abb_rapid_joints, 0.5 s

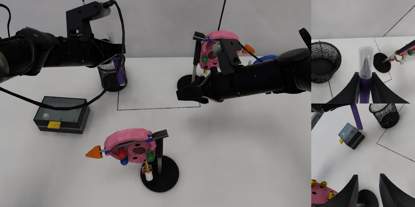R joints 12 106 -65 74 49 -71, 382 -63 179, 26 79 -55, 61 -58 -54, 28. L joints -13 108 -78 -62 23 46, 497 104 199, 64 -51 -58, -33 -86 40, 14. Camera 2 0 623, 62 0 -78, -1 -100 -1
T_ROB_R: MoveAbsJ [12.3,106.3,-64.6,74.4,48.9,-70.9], vmax, fine, tool0;
T_ROB_R: g_MoveTo 28.0;
T_ROB_L: MoveAbsJ [-12.6,108.4,-77.7,-61.9,22.5,46.2], vmax, fine, tool0;
T_ROB_L: g_MoveTo 14.4;

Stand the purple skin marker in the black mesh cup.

T_ROB_R: MoveAbsJ [2.2,99.1,-58.3,72.2,53.6,-72.2], vmax, fine, tool0;
T_ROB_L: MoveAbsJ [-15.8,111.9,-85.1,-35.3,13.1,24.9], vmax, fine, tool0;
T_ROB_L: g_MoveTo 0.0;
